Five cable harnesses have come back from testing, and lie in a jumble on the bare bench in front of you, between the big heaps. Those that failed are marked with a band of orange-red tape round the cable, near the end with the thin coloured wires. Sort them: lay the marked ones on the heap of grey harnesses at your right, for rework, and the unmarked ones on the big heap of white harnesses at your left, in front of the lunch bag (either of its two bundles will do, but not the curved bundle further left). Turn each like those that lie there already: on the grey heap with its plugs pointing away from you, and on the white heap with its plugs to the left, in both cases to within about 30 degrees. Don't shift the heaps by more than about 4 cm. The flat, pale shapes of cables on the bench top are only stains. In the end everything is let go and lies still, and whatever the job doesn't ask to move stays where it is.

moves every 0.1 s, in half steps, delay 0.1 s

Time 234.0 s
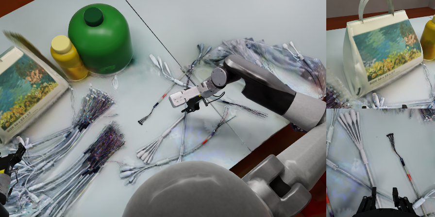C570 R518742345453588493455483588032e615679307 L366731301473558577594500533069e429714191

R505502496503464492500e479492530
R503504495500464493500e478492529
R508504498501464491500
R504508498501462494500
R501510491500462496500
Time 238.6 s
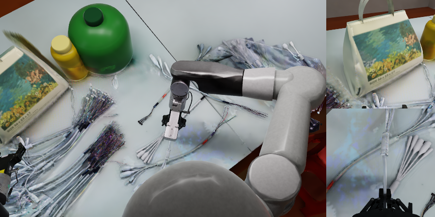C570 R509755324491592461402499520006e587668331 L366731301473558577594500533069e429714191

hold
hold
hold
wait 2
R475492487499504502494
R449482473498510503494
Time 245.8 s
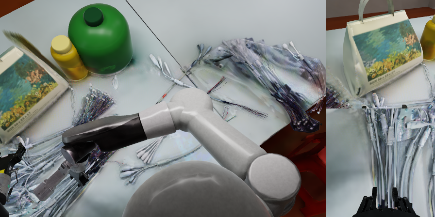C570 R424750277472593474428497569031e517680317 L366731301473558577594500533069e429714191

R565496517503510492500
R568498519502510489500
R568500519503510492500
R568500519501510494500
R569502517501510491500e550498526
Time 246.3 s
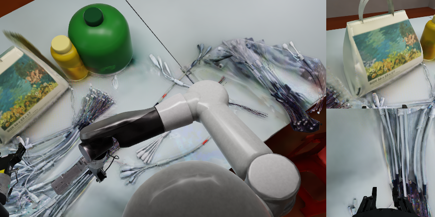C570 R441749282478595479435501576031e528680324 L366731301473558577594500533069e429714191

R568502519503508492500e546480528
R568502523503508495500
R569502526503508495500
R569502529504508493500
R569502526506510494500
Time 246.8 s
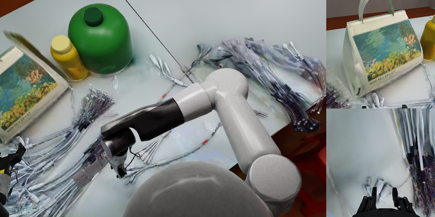C570 R459750285483597481441505581031e541675331 L366731301473558577594500533069e429714191

R567504525506510494500
R568504523504510493500
R569506522505510496500
R568506523505510496500
R570508520504512493500e549474509
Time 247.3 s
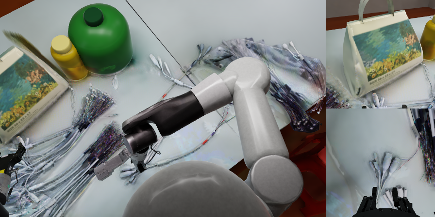C570 R477751290486598486449505586031e553668335 L366731301473558577594500533069e429714191

R567510520506514494500e548476506
R561508519508512495500
R540506511504508498500
R533506504501508498500
R533508504504510498500e515474502
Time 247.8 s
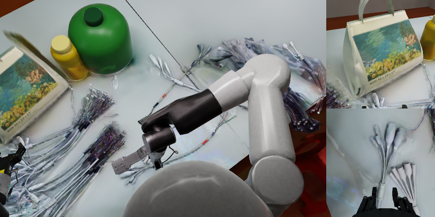C570 R491753294489599492458503591031e564665336 L366731301473558577594500533069e429714191

R532508506504508498500e510464504
R523502512506504499500
R518502509
R516502505503504499500
R514502504e494466501
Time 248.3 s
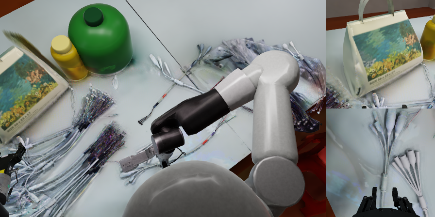C570 R498754296490599495463501593031e568661336 L366731301473558577594500533069e429714191

R513504501500504500500e489456503
R514500508503504499500
R510500506
R505500503e493482500
Re490484501
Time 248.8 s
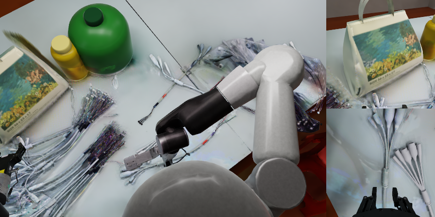C570 R501755296491599495467501594031e568656336 L366731301473558577594500533069e429714191

hold
hold
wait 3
R498532499502502501500
R496560500502504501500
R502566497499504497500
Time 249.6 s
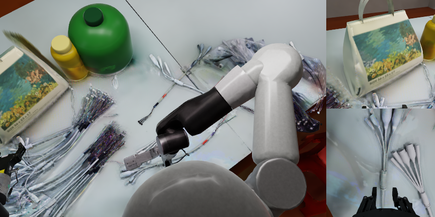C570 R500759297489599497467499595031e566655337 L366731301473558577594500533069e429714191

R501552498e471514501
R500540500e474508500
R499526502
R500518500
R502510501500502500468
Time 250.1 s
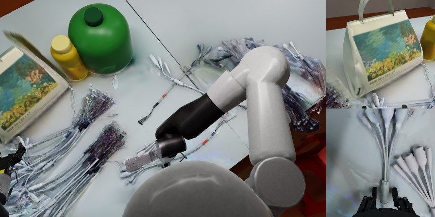C570 R500769296490599497469500595031e560660337 L366731301473558577594500533069e429714191

R502504501500502500468
R502502501500500500481
R502500501500500500486
R502500501500502500486
R502500501500500500486
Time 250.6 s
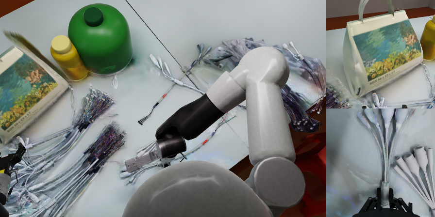C570 R500770296490599497469500595015e561660337 L366731301473558577594500533069e429714191

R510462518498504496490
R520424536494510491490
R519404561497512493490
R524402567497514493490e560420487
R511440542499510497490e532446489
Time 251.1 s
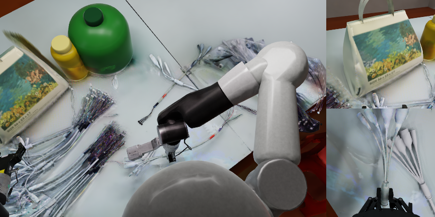C570 R506756303497600492475507597011e569652336 L366731301473558577594500533069e429714191

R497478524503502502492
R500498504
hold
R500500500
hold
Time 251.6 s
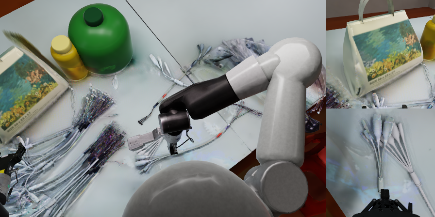C570 R506751307497600492478507597000e573646335 L366731301473558577594500533069e429714191

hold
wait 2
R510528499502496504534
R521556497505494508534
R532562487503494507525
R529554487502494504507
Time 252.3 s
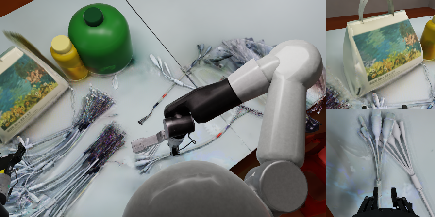C570 R508758307492600495474502597029e574649335 L366731301473558577594500533069e429714191

R527550491502496504500
R521542492e520538498
R520536491e518538497
R511526493
R508518498
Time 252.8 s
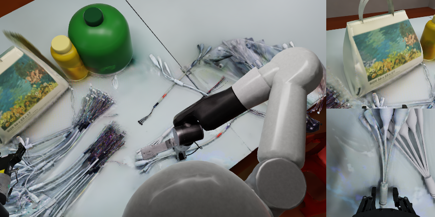C570 R513769305490599497472500596033e578656335 L366731301473558577594500533069e429714191

R504508500500500500466
R503504499500500500466
R500502500500500500480
R500502500500500500486
R500500500500500500486
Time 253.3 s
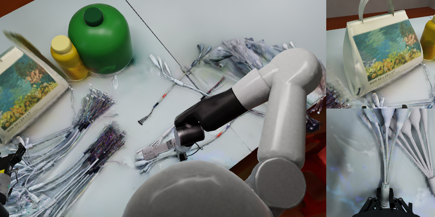C570 R514770305490599497472500596015e578657335 L366731301473558577594500533069e429714191

R500500500500500500486
R481462493498500499490
R461424487497500498490
R453396497492502497490
R466390502486504492490
R478432510493504496490
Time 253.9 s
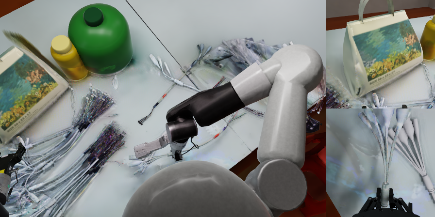C570 R509755302495599490474509596015e577652335 L366731301473558577594500533069e429714191

R484476514
R498498503
hold
hold
hold
R505456510501502487490
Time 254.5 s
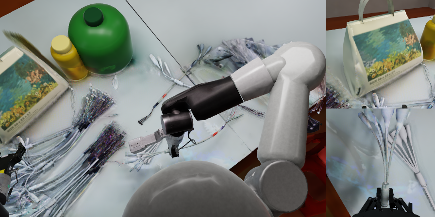C570 R507750303495599488475510596015e576647335 L366731301473558577594500533069e429714191

R512414519502506473490
R513426543507510485490
R528458562508512495490
R538472556503514495490e534448476
R538480556502512497490e539464479
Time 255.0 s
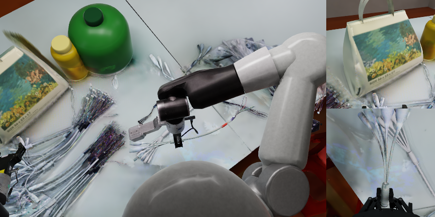C570 R514736311508599489485513598015e577636332 L366731301473558577594500533069e429714191

R539488562503512499490
R544494558500514500490
R545496556500514500490
R545498556500514500490
R543500555499514502490
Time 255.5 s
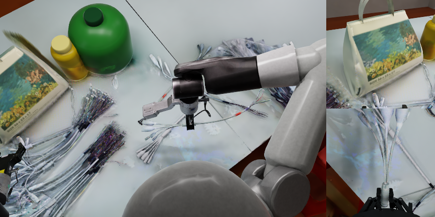C570 R525734325509599489495512599015e588633328 L366731301473558577594500533069e429714191

R542500557499514502490
R542500557500514500490e546528486
R542500554502512501490e543534487
R543506548499514502490
R546504552501516503490
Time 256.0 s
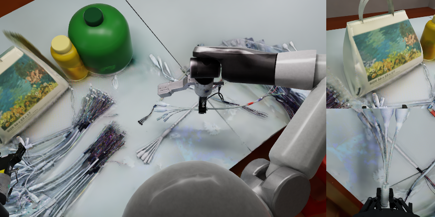C570 R536735340508599488505511599015e598637324 L366731301473558577594500533069e429714191

R545504553501516503490
R544504551501518503490
R547506553503518502490
R546506552503518502490
R547506550503520502490
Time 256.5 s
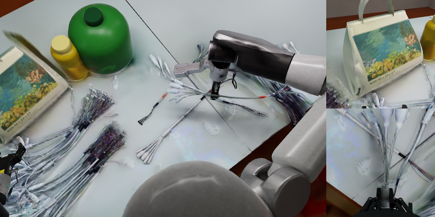C570 R548736354505599490519509598015e606644320 L366731301473558577594500533069e429714191

R548506551505522503490e528538482
R548506548504522505490e528538482
R551510543504524505490
R552510546507524504490
R550508548507524504490
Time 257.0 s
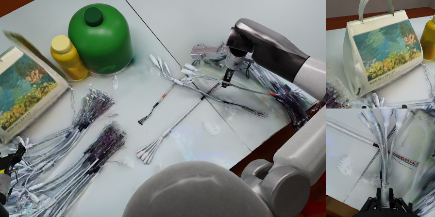C570 R560737367500600494538505593015e612651316 L366731301473558577594500533069e429714191

R550508548506524506490
R552510549507526507490
R551512543507526504490
R549516542505524503490
R553520544505524503490
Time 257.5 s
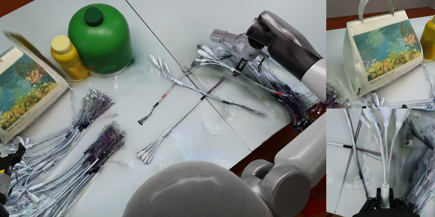C570 R573739380494600502557502582015e615654313 L366731301473558577594500533069e429714191

R554522545506526501490e499510502
R551528543507524500490e494510506
R553540535503522499490
R554540534501522498490
R552540537503522495490
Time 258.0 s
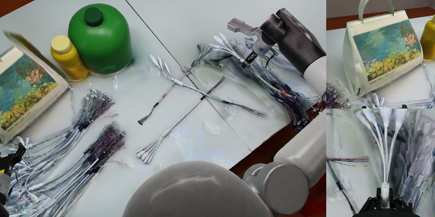C570 R585745392492599509574500568015e613655315 L366731301473558577594500533069e429714191

R552546534503520495490
R550548533503518495490
R547546527503516492490
R538542521501512491490
R531536514500510493490
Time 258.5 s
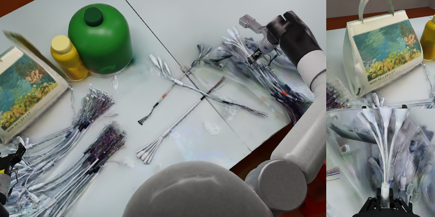C570 R596755402497599514584495554015e606656321 L366731301473558577594500533069e429714191

R525530513500508496490
R520524510500506496490
R515520507
R510516506501504498490
R510514504
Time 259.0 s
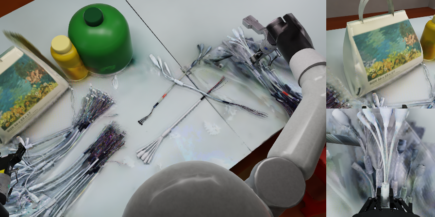C570 R600761405501599515587492548015e600659325 L366731301473558577594500533069e429714191

R511512505499502497490
R509514505499502497490
R507514504501504498490
R506510501
R504504500
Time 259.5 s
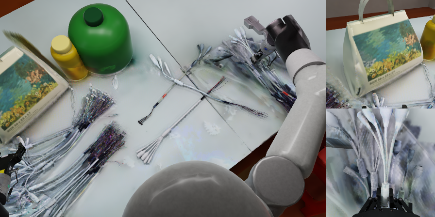C570 R602764407502599516589491545015e598661327 L366731301473558577594500533069e429714191

hold
hold
hold
R498502499498500499520
R500502500500500500520
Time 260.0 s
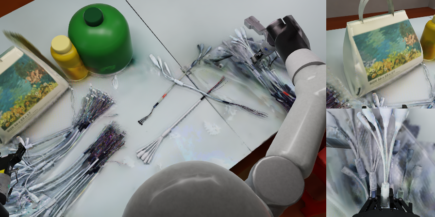C570 R603764407503599516589491545016e598661327 L366731301473558577594500533069e429714191

R501502498500500500516
hold
hold
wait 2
R499454497
R500410493
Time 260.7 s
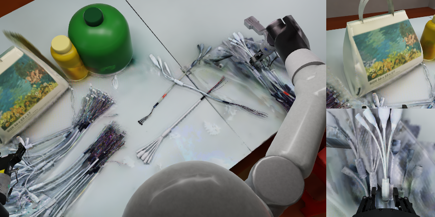C570 R603763406503599515588490546033e598661327 L366731301473558577594500533069e429714191

R494430506
R490474508504500505500
R496496502
hold
hold
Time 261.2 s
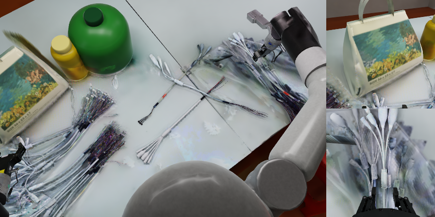C570 R603753406503599515589490545033e604656323 L366731301473558577594500533069e429714191

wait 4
R472496485502494504500
R446494469503490507500
R443494467504490509500
R443494467504488509500
R439494462504486509500
R436494463504486509500
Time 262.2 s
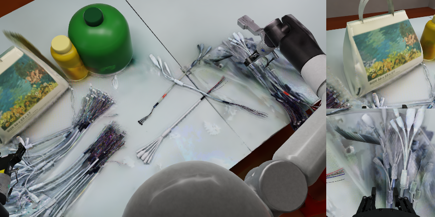C570 R590752398496598518584493553033e611656317 L366731301473558577594500533069e429714191

R438496464504484509500
R435496464504482509500
R437496466505482508500
R437496466505482508500
R437498466502480508500
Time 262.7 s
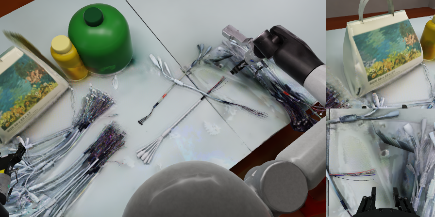C570 R574751389486597520575497566033e616657311 L366731301473558577594500533069e429714191

R438498467502480508500
R438502464505480508500
R437504461505480508500
R440506460505480508500
R445510464505480508500
